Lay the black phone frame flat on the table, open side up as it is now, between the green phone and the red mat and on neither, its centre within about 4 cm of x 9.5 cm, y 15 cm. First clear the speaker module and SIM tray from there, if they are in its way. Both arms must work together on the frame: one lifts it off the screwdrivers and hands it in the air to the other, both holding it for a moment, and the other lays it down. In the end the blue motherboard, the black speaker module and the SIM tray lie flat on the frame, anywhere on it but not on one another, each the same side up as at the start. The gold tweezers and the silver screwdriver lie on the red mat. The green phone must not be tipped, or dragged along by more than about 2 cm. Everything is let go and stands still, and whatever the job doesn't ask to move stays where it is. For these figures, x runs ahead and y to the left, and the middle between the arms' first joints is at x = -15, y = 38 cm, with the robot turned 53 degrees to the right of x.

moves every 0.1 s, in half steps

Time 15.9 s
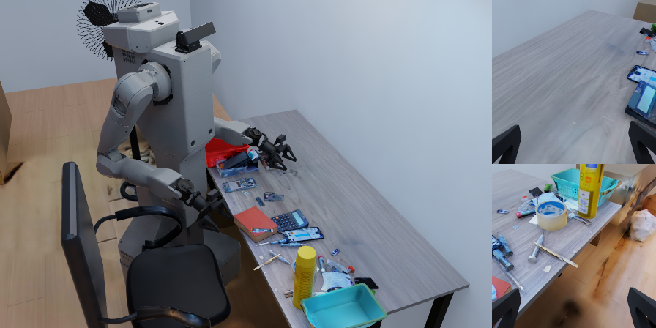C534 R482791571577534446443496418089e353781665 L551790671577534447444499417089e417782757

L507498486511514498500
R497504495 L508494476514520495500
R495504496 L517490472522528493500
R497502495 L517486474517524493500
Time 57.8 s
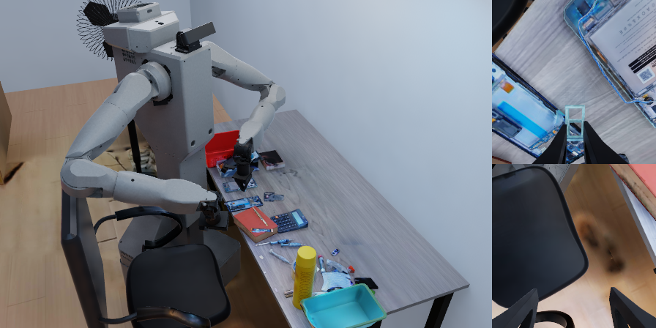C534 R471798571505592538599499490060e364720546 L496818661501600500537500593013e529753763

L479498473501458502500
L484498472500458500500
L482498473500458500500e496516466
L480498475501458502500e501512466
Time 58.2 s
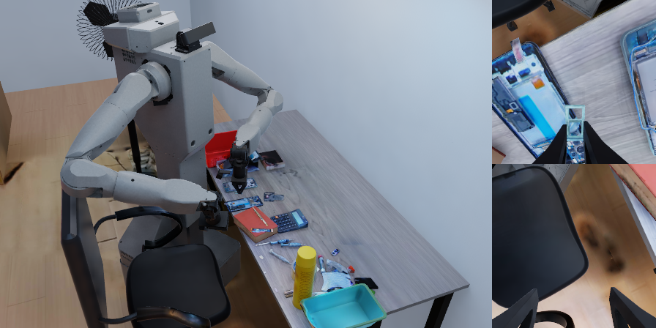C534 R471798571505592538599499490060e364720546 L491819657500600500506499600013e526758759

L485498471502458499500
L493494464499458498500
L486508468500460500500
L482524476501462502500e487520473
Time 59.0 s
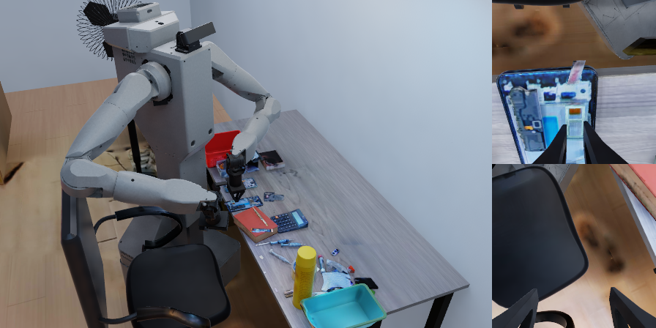C534 R471798571505592538599499490060e364720546 L489825649501600500471500596014e523763751

L502504499
hold
L502496499
L503498501
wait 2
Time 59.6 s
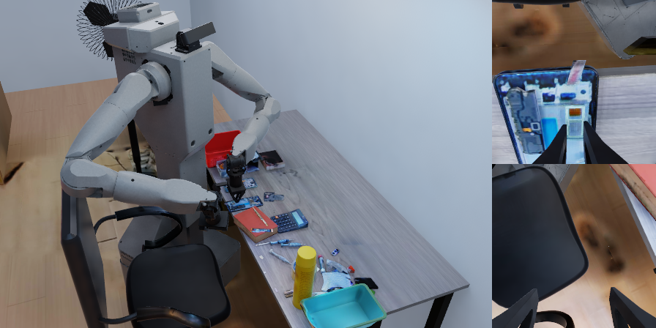C534 R471798571505592538599499490060e364720546 L489826649501600500471500596014e523764751

L502498499500500500514
L500498500500500500510
L500500500500500500506
hold
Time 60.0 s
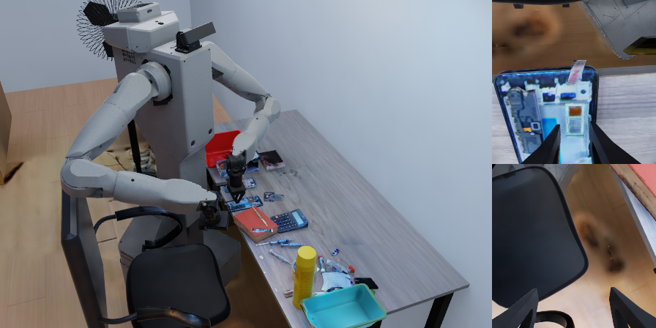C534 R471798571505592538599499490060e364720546 L489825649501600500471500596024e523763751

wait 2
L501482497
L504466495
L510434479500506500500
L519408461499512498500
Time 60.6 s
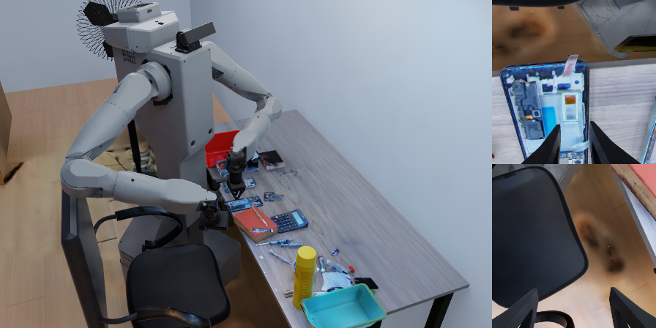C534 R471798571505592538599499490060e364720546 L489818649499600504473496596024e526761749

L536404432496520498500
L540414413494524499500e561446411
L542450402496528498500e557446402
L554472391499534498500e549446394
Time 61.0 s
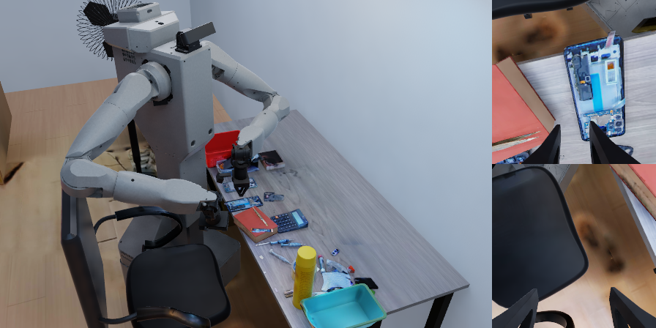C534 R471798571505592538599499490060e364720546 L495806635499600502489498599023e534754735

L565482379498536497500e537452391
L561486377498534497500
L554488387498532497500
L546496397499530498500
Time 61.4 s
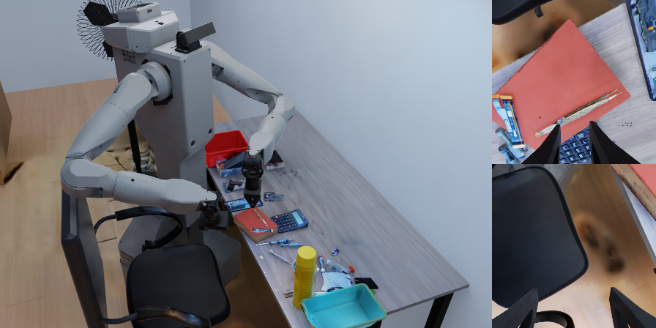C534 R471798571505592538599499490060e364720546 L508803613501600501513499599024e539747716

L542500402498530501500e511456413
L542500404500530500500e511450413
L549494404501530497500
L554482394495526496500
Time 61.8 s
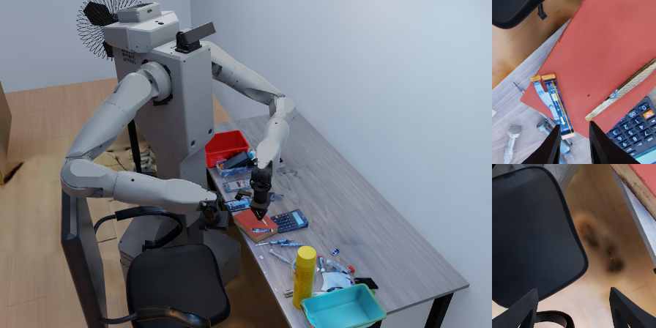C534 R471798571505592538599499490060e364720546 L516805595500600501534499594023e539741700

L542488402496526498500
L538496409500528500500
L536506413500526500500
L534512414500524500500
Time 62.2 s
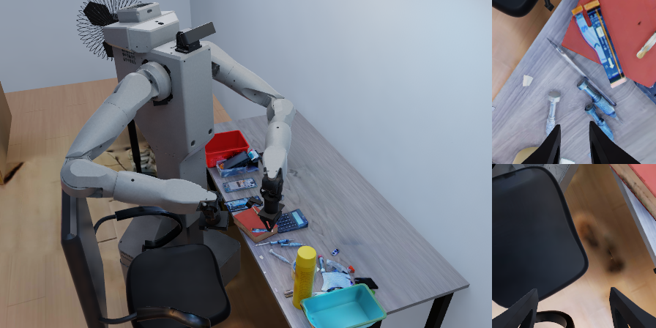C534 R471798571505592538599499490060e364720546 L524804578500600500551500586023e534736685

L529528425499522498500e461486425
L527542433501520497500
L521550452502514499500
L516550463502510499500
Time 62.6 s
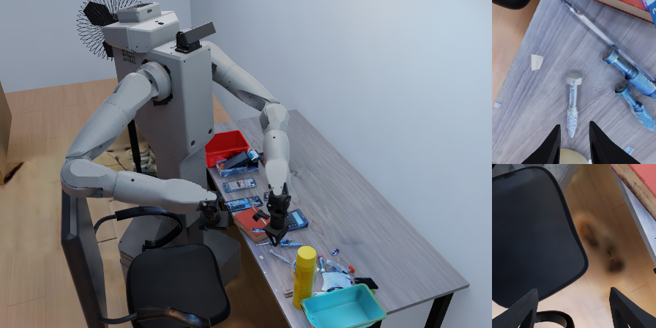C534 R471798571505592538599499490060e364720546 L529813566499600500562500579023e527735673

L504546481
L501540494
L496526501
L499512503
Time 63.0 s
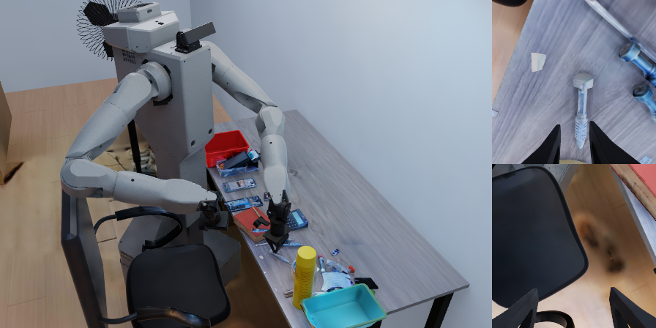C534 R471798571505592538599499490060e364720546 L529818564499600500563500578023e523736669

hold
hold
hold
L504508509499504498500
L505514518499506498500
